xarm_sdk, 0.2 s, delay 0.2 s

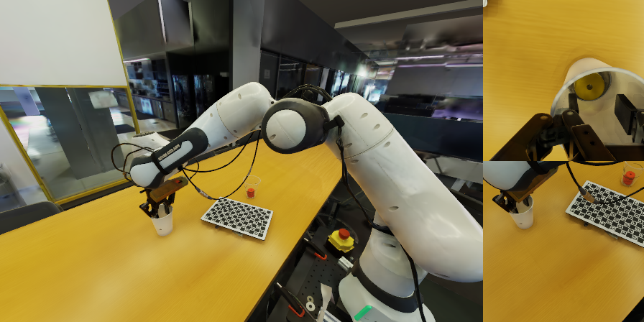R 688 274 85, 0 0 -100, -17 99 -1, 42. Camera 101 452 591, 60 -68 -43, -74 -68 3
arm.set_servo_cartesian([687.5, 273.5, 85.2, -179.7, 0.1, -170.4])
arm.set_gripper_position(405)

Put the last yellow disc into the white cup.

arm.set_servo_cartesian([686.5, 275.3, 108.6, -180.0, -0.2, -170.3])
arm.set_gripper_position(412)
